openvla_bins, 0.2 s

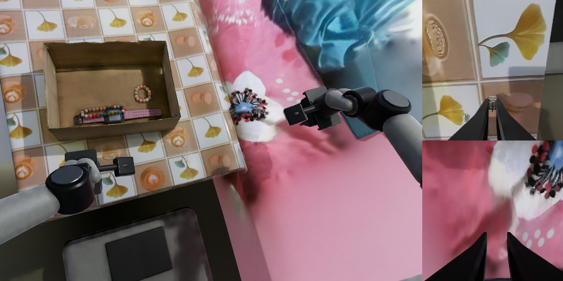R 248 -58 762, -28 26 92, -33 -93 17, 21. L -305 95 694, -26 27 93, 20 95 -22, 7. Camera 798, 27 -26 -93

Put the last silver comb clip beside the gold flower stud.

128 128 128 128 128 128 59 115 133 124 128 129 128 5
